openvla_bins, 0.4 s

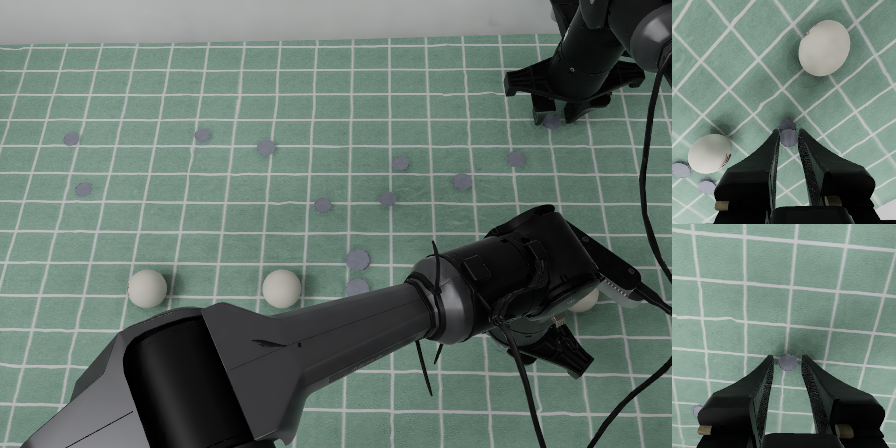R 258 -133 817, 3 34 94, 100 -7 -1, 33. L 169 107 686, 11 37 92, 74 59 -32, 20. Camera 689, -4 -47 -88

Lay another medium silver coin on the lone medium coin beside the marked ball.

128 129 129 128 128 128 83 128 129 129 128 128 128 35
